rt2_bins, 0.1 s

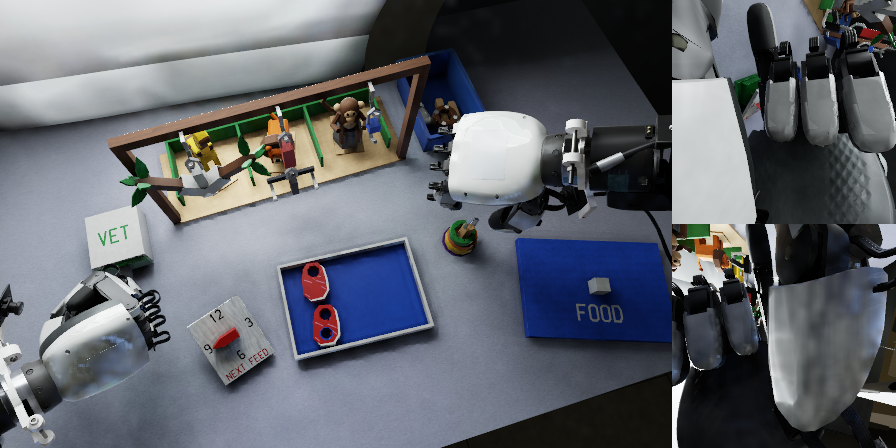R 416 -184 106, -15 11 -98, -58 -81 0, 34, tips 22 104 81, 26 47 88, 23 74 8, 41 72 -2, 58 70 -13. L 415 271 74, 49 7 -87, 12 -99 -2, 29, tips 35 -100 70, 36 -49 77, 15 -76 6, 30 -74 -6, 46 -72 -18. Camera 225 27 636, 36 -7 -93, -20 -98 0

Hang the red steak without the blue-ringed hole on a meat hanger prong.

0 126 139 127 128 126 136 148 128 128 128 128 128 128 128 128 128 128 128 128 128 128 128 128 128 128 128 128 128 167 128 128 128 128 128 128 128 128 128 128 128 128 128 128 128
